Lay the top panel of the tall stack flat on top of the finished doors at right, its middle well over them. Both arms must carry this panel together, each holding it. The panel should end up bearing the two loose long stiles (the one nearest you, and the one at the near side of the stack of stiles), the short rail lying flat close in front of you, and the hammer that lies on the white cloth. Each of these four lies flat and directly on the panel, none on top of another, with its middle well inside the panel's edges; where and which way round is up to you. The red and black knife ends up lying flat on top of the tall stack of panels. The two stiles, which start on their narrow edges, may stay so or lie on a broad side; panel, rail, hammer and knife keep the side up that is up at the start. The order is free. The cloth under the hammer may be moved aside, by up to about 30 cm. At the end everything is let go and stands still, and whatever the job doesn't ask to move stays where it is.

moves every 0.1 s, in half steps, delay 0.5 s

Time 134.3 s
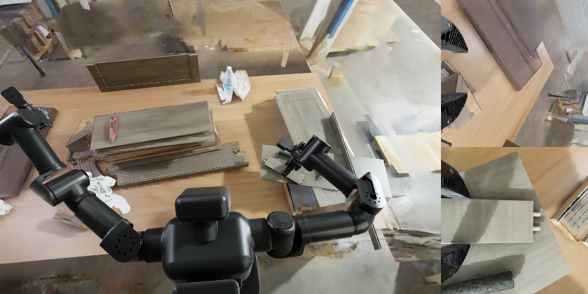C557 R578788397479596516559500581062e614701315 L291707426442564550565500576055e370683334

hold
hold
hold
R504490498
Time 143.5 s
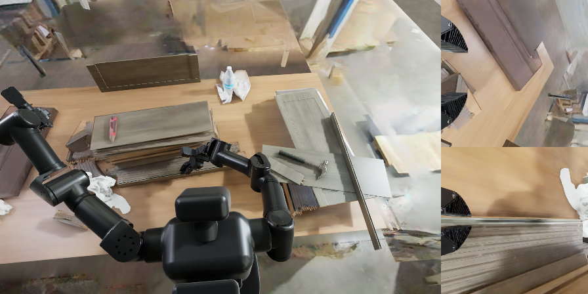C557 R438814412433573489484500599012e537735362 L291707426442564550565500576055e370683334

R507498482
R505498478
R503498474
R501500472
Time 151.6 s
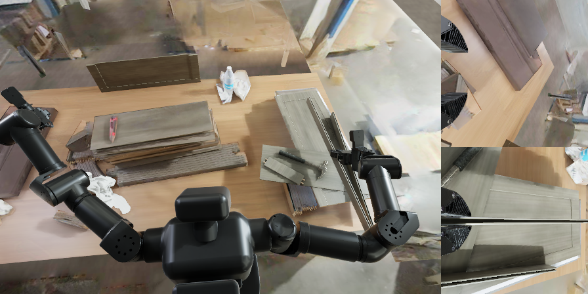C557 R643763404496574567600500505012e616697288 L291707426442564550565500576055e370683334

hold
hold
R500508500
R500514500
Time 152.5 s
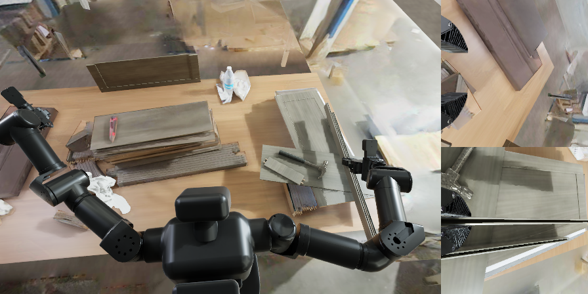C557 R649765398500574567600501499012e615696282 L291707426442564550565500576055e370683334

R500522498
R502524498
R500526500
R500524498
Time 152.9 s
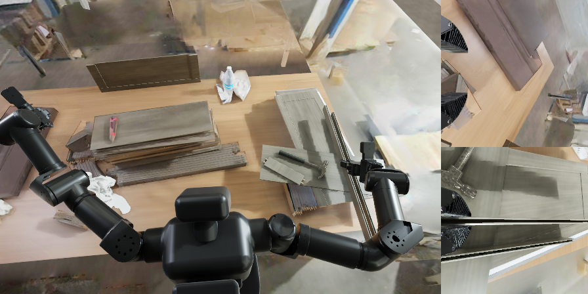C557 R650769398500574568600500499012e615697283 L291707426442564550565500576055e370683334

R500524498
R502528500
R500524498
R502524498
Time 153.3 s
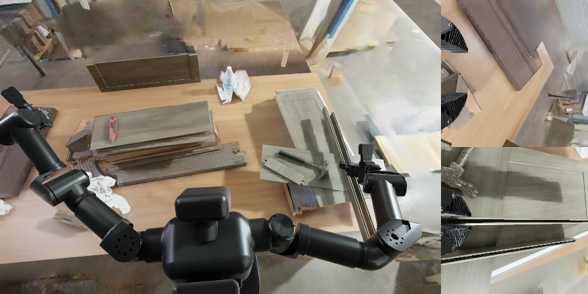C557 R650774398500574568600500499012e615698283 L291707426442564550565500576055e370683334

R502526500
R500522498
R500518498
R502516500
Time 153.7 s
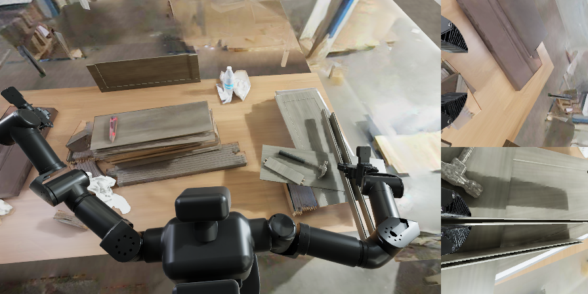C557 R649778398500574567600500499012e616698284 L291707426442564550565500576055e370683334

R502516498
R502512498
R502506498498502500525
R500506498498502500525
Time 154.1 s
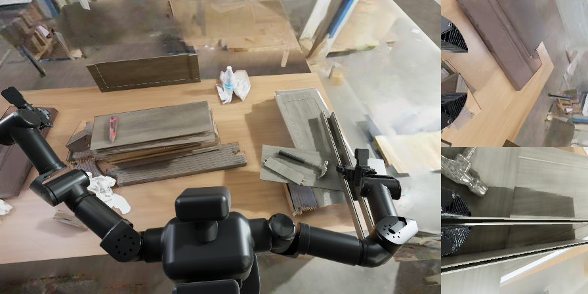C557 R649782398500574567600500499012e616699285 L291707426442564550565500576055e370683334

R500506498498500500522
R498504498498500500510
R498504498
R500504496
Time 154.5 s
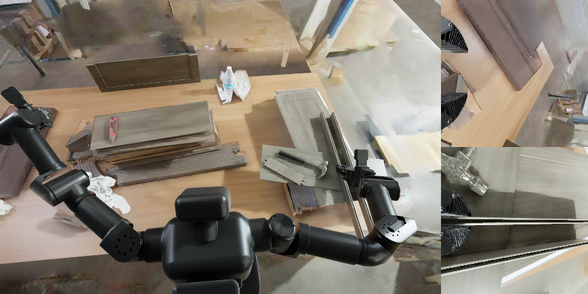C557 R650783398500574568600500499013e616699286 L291707426442564550565500576055e370683334

R500504496
R500504496
R500496492
R499486488
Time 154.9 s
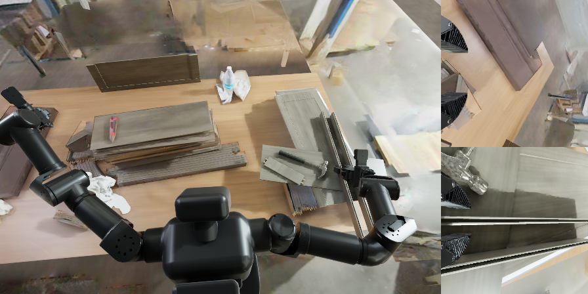C557 R650783398501574567600500498036e616699286 L291707426442564550565500576055e370683334

R499468484
R499458482
R501448474
R499442466
R500432452
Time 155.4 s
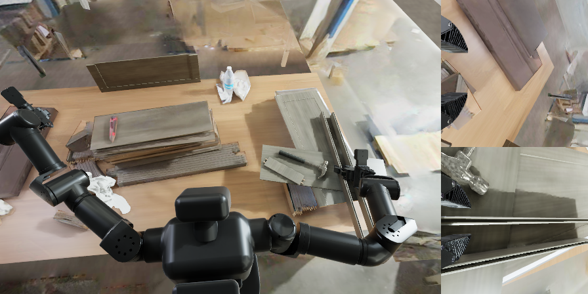C557 R650782398501574567600500498036e616699285 L291707426442564550565500576055e370683334

R498426444
R501422438
R501422438
R500438450
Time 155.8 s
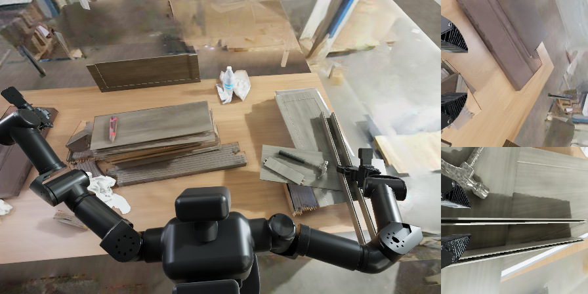C557 R650772392501574567600500498036e614696278 L291707426442564550565500576055e370683334

R500454462
R499480480
R502494492
hold
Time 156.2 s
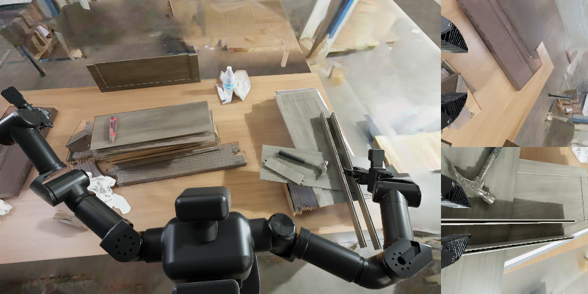C557 R649757380501574567600501498036e611693267 L291707426442564550565500576055e370683334

hold
hold
hold
hold
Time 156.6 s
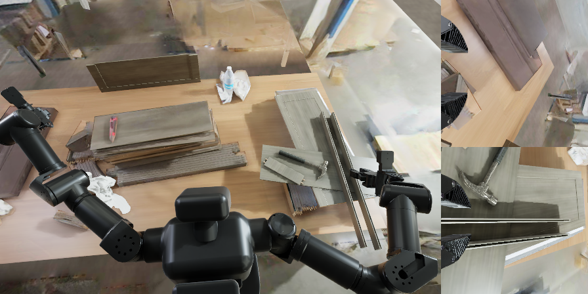C557 R649751376501574567600500498036e608691262 L291707426442564550565500576055e370683334

hold
hold
hold
hold
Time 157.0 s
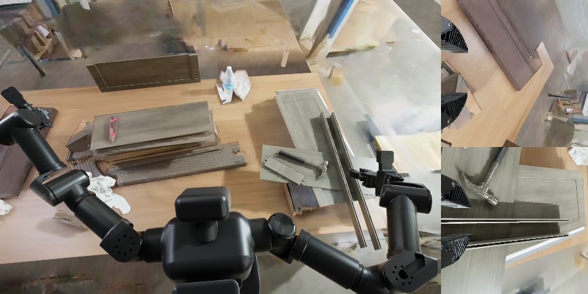C557 R649751375501574567600500498036e608691262 L291707426442564550565500576055e370683334

hold
hold
hold
hold
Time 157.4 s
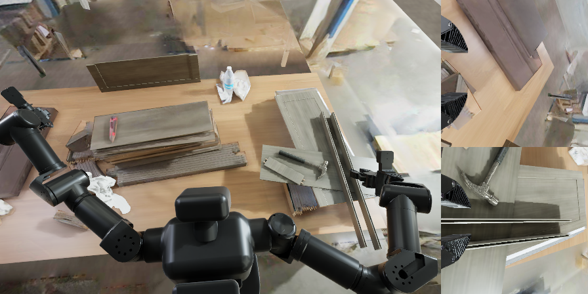C557 R649751375501574567600500498036e608690262 L291707426442564550565500576055e370683334

hold
hold
hold
hold
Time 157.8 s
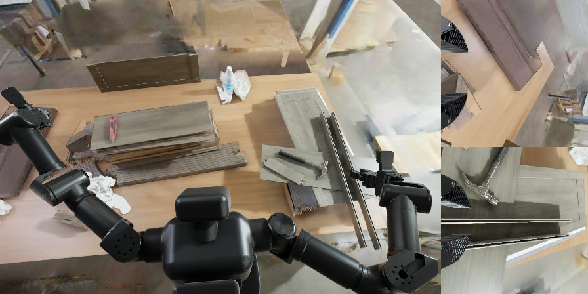C557 R649751375501574567600500498036e608690262 L291707426442564550565500576055e370683334

done
